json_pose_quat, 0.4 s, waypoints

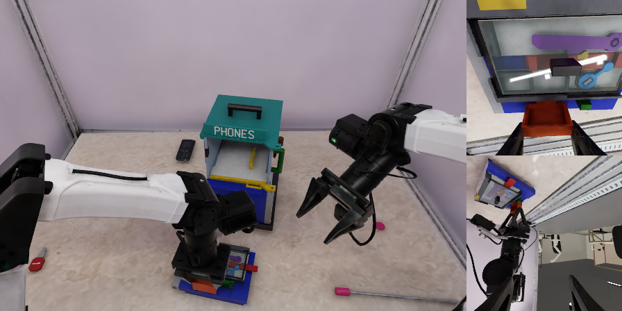R 157 -140 216, -44 71 -55, -83 -55 -4, 61. L 137 71 59, -5 1 -100, -23 -97 0, 51. Camera -174 19 664, 76 -2 -65, -2 -100 0
{"right": {"position": [0.157, -0.140, 0.216], "rotation": [0.239, -0.779, 0.410, 0.410], "gripper": 0.061}, "left": {"position": [0.137, 0.071, 0.059], "rotation": [0.001, -0.993, 0.117, 0.025], "gripper": 0.051}}

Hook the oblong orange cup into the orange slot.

{"right": {"rotation": [0.238, -0.778, 0.411, 0.411], "gripper": 0.062}, "left": {"position": [0.138, 0.071, 0.060], "rotation": [0.005, -0.993, 0.117, 0.022], "gripper": 0.066}}
